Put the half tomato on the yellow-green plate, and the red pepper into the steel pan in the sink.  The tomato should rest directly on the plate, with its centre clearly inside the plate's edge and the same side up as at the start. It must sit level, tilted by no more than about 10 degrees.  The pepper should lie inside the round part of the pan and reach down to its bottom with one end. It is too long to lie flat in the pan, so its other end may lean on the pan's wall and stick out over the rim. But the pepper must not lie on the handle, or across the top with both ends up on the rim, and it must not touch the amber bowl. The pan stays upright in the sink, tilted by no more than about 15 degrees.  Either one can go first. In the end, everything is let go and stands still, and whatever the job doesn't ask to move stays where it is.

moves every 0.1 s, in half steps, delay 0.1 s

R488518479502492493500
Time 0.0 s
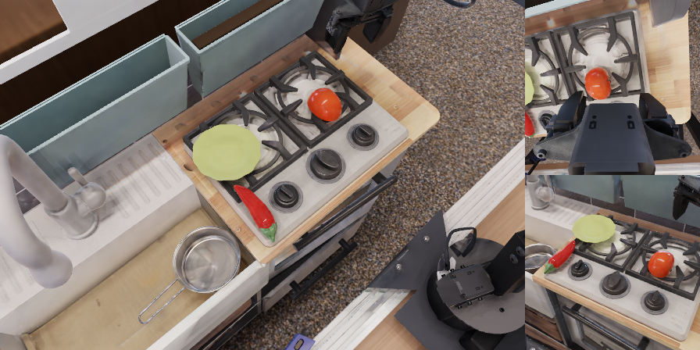C563 R526604361485599499412486454056

R473542457499486487500
R470542456499484487500
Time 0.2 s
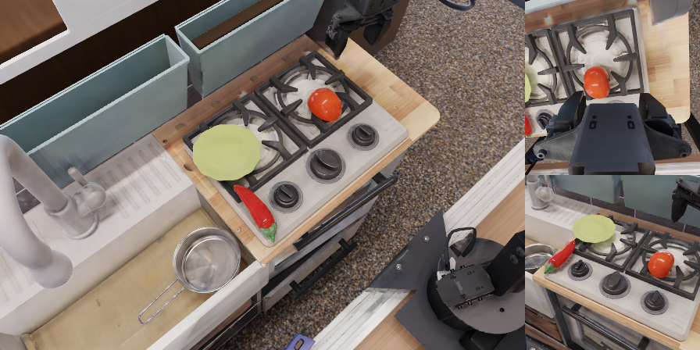C563 R526606359487599499413488452056

R475542467500486489500
R484542476500488489500
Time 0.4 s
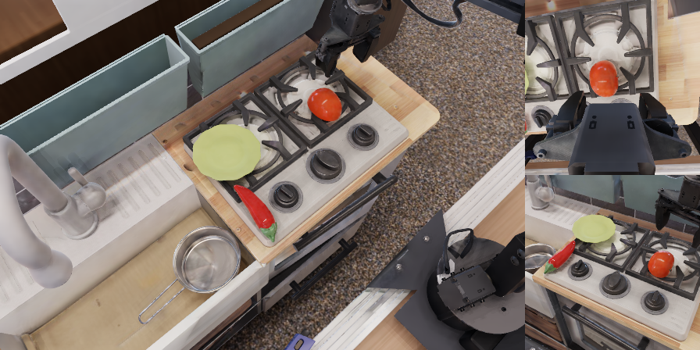C563 R523610355491600499416492447056

R488542481500490489500
R490538485499492492500
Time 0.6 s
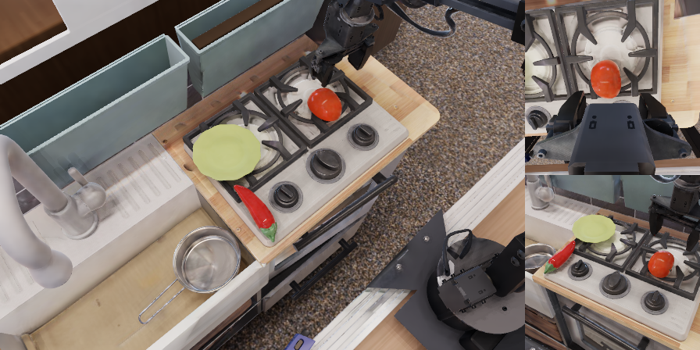C563 R522612354494600501417495444056

R492534486497492493500
R493530488497494493500
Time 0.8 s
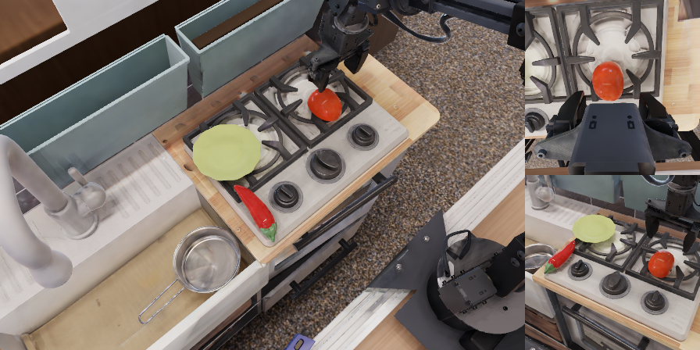C563 R521614353495600502419497442056

R496526489498496494500
R498524490
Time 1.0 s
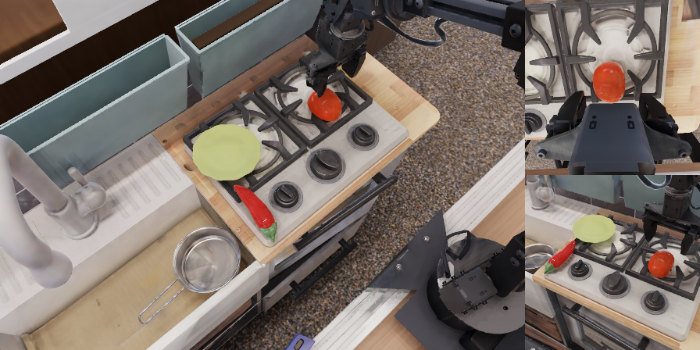C563 R520616353497600502420499440056

R499526492
R500528494
